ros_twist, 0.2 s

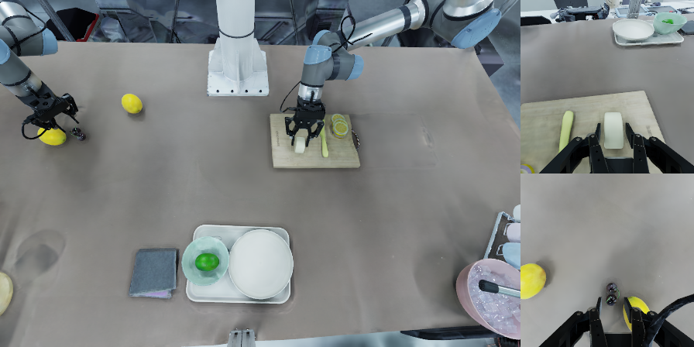R 323 -587 82, 1 0 -100, 73 -68 1, 47. L 390 221 42, 50 -6 -87, -13 -99 0, 51. Camera 857 2 808, -41 8 -91, 6 100 6

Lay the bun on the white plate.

right_twist: {linear: {x: 0.000, y: 0.000, z: 0.000}, angular: {x: 0.00, y: 0.00, z: 0.00}}
right_gripper: {position: 0.046}
left_twist: {linear: {x: 0.000, y: 0.000, z: 0.000}, angular: {x: 0.00, y: 0.00, z: 0.00}}
left_gripper: {position: 0.050}
